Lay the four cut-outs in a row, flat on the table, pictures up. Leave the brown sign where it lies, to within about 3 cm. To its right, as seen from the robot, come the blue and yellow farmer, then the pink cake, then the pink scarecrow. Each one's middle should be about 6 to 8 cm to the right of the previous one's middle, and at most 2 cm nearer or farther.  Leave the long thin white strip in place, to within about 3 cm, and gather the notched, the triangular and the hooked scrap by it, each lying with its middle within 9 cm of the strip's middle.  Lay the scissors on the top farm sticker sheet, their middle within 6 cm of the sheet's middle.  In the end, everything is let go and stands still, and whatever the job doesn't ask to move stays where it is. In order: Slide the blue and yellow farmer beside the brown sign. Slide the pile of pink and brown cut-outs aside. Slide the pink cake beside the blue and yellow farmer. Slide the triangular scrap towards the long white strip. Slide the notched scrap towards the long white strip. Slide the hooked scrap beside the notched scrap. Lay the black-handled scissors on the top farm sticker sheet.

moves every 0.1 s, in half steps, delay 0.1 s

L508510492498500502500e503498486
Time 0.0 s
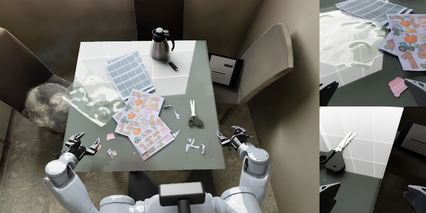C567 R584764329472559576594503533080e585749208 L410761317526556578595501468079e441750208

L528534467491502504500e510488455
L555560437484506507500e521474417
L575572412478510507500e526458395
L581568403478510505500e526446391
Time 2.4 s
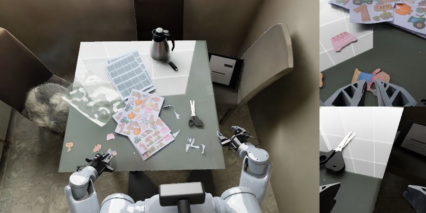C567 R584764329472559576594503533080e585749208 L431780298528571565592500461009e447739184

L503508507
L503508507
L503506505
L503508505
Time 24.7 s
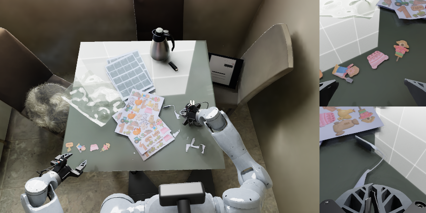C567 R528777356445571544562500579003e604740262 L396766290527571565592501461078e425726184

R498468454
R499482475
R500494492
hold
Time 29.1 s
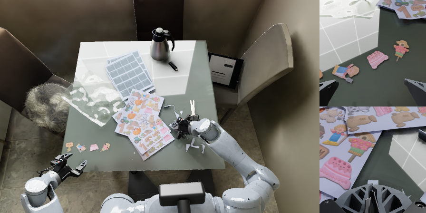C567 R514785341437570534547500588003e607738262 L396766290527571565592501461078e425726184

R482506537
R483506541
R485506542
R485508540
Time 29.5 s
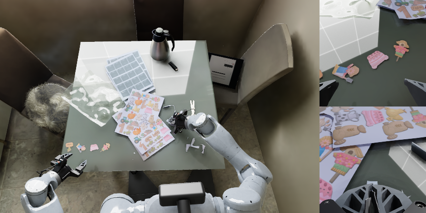C567 R510785349437570533547500588003e602738268 L396766290527571565592501461078e425726184

R489506530
R493506521
R498500510
R500494502e506488512
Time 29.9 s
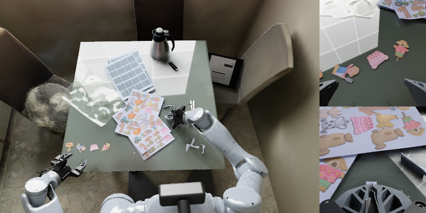C567 R508785355437570533547500588003e599738272 L396766290527571565592501461078e425726184

R504478493e515486507
R508466490
R518452473
R530444459
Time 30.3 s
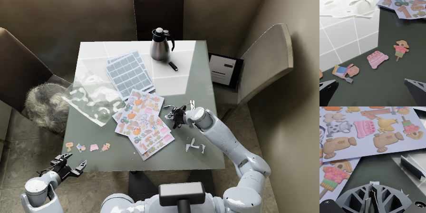C567 R510780353437570533547501588003e602736272 L396766290527571565592501461078e425726184

R532450458
R526460465
R515480481
R506494493e512488501
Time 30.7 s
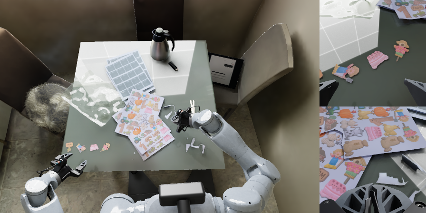C567 R515771345437570533547500588003e609733268 L396766290527571565592501461078e425726184

Re507490506
hold
hold
hold
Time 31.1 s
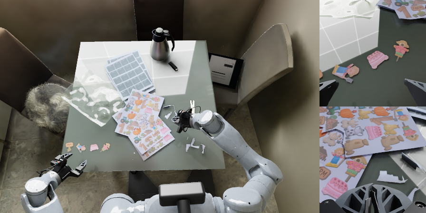C567 R515771345437570533547500588003e611732267 L396766290527571565592501461078e425726184

R505504495e507496497
R525514481502494500500e527486481
R552530458502488500500e552472458
R576542435500484498500e570454442
R589542415501480496500e576436433
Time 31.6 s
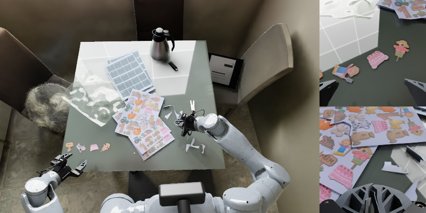C567 R523774338434569529539499592003e619726261 L396766290527571565592501461078e425726184

R587536396499474496500e574420433
R581532387497472495500e564412441
R569522392495472497500e549414454
R553514407495476497500e534428467
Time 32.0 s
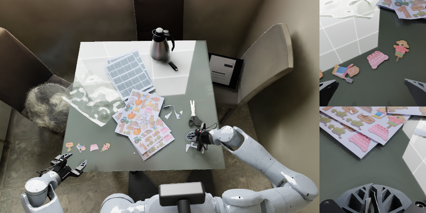C567 R537779319430569517522498597003e630713251 L396766290527571565592501461078e425726184

R533508442497486497500e518452482
R514506474e508480494
R504504493
R501502496
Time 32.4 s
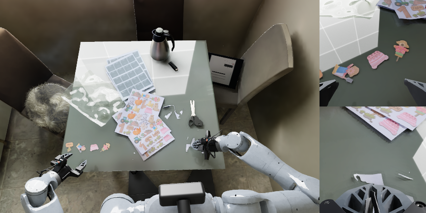C567 R542780310430570510513499599003e634705247 L396766290527571565592501461078e425726184

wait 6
R494504501
R485506501
R481510502
R481508504
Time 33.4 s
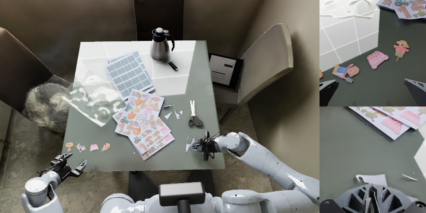C567 R541781309430571509513500599003e634706247 L396766290527571565592501461078e425726184

R485510503
R487512503
R489514504
R491514504
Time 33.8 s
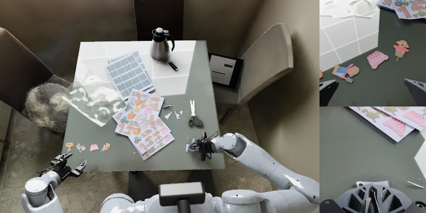C567 R538784309430570509513500599003e632710248 L396766290527571565592501461078e425726184

R497512505
R499510504
R494506507
R490506508
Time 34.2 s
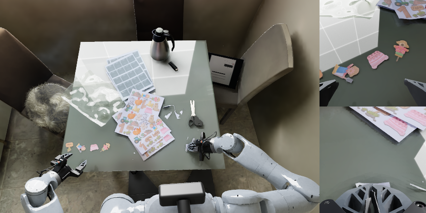C567 R536785309429570510513499599003e631713249 L396766290527571565592501461078e425726184

R481506512
R474506515
R475506519
R479506522
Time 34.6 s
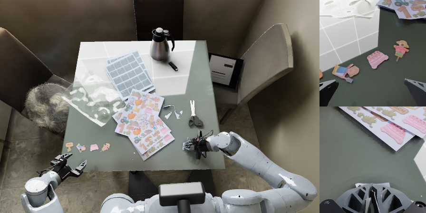C567 R532785311429570510513499599003e629716251 L396766290527571565592501461078e425726184

R486506526
R490506528
R494506538
R496506544
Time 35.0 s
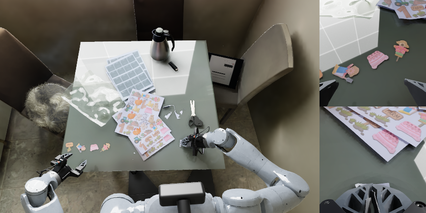C567 R528785316429570509513500599003e626721254 L396766290527571565592501461078e425726184

R495506548
R495506548
R491506547
R490506547
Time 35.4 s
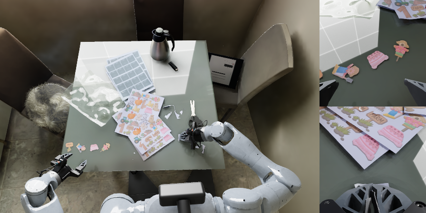C567 R526785324429570509513500599003e621725259 L396766290527571565592501461078e425726184

R486506546
R486506546
R486506544
R486506544
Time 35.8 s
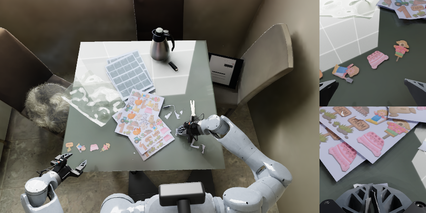C567 R522785333429570509513500599003e616728265 L396766290527571565592501461078e425726184

R486506544
R484506544
R482506543
R479506540
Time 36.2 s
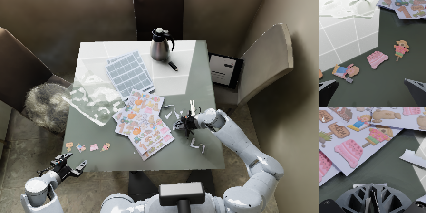C567 R519785341429570510513500599003e610729272 L396766290527571565592501461078e425726184

R481506539
R484506535
R490506528
R493506521
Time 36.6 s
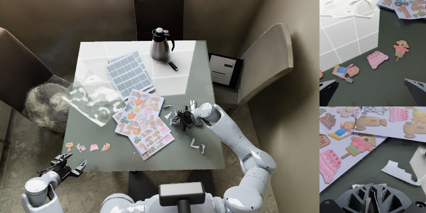C567 R515785348429570510513500599003e604730277 L396766290527571565592501461078e425726184

R498500510
R501492504
R509482504498518498500
R519474508500534498500
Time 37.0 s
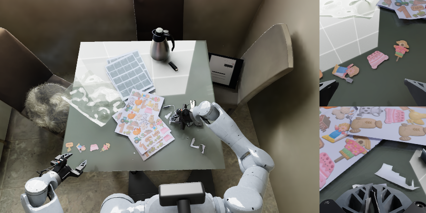C567 R514784350430571511516500599003e603730278 L396766290527571565592501461078e425726184

R521474505500538500536
R524478503500538502536
R523478505500538502523
R525480506500538500505
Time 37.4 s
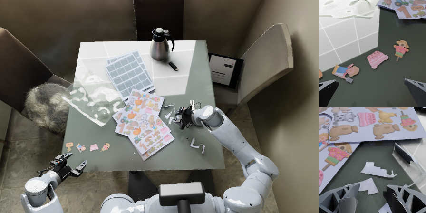C567 R519779352436571530543500590036e607733270 L396766290527571565592501461078e425726184

R523478505500538500500
R520478502500538502500
R520478504499538504500
R521480505499540504500e477532466
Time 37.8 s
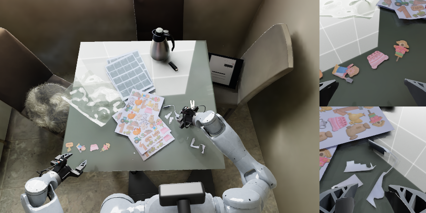C567 R525775354448571547566499575038e606739263 L396766290527571565592501461078e425726184

R521480505500540502500e501506488
R521480505500538500500
R525480508500536498500
R521480507502536500500
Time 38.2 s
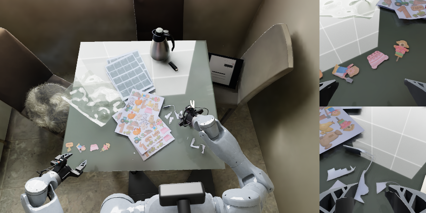C567 R530772356464571560586500552038e603742259 L396766290527571565592501461078e425726184

R521482507502536500500
R518484504500538502500e456526494
R507488504500522502500
R496494501
